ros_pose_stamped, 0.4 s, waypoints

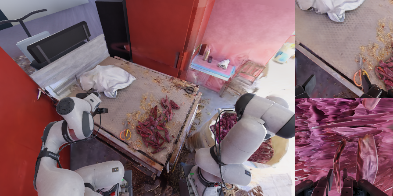R 187 -727 40, 0 0 -100, 25 -97 0, 23. L 354 360 401, 49 0 -87, 0 -100 0, 89. Camera -114 67 1093, 63 -4 -78, -7 -100 -1
right_pose: {position: {x: 0.1870, y: -0.7268, z: 0.0396}, orientation: {x: 0.992, y: 0.124, z: -0.003, w: 0.001}}
right_gripper: {position: 0.0229}
left_pose: {position: {x: 0.3542, y: 0.3597, z: 0.4015}, orientation: {x: -0.968, y: -0.001, z: -0.252, w: 0.001}}
left_gripper: {position: 0.0892}

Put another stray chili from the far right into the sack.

right_pose: {position: {x: 0.2029, y: -0.7105, z: 0.1452}, orientation: {x: 0.992, y: 0.124, z: -0.002, w: 0.000}}
right_gripper: {position: 0.0230}
